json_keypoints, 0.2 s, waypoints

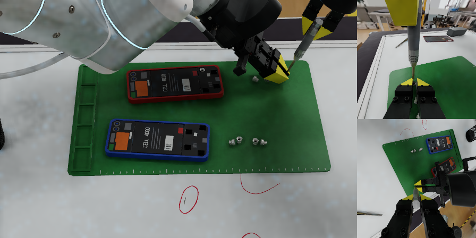R 848 -197 128, 5 31 -95, 41 86 30, 14. L 856 -162 37, -18 -67 -72, -97 26 0, 8. Camera -4 29 846, 68 -1 -73, -2 -100 0
{"right": {"points": [841.7, -234.0, 241.8, 841.3, -211.7, 122.7, 855.1, -182.4, 133.0]}, "left": {"points": [877.4, -81.5, 122.9, 842.5, -158.4, 36.5, 869.4, -165.7, 36.7]}}

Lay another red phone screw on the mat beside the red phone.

{"right": {"points": [839.7, -236.1, 251.2, 839.9, -203.8, 135.2, 854.1, -190.8, 140.6]}, "left": {"points": [877.6, -81.6, 121.4, 846.3, -159.4, 35.0, 865.6, -164.7, 35.1]}}
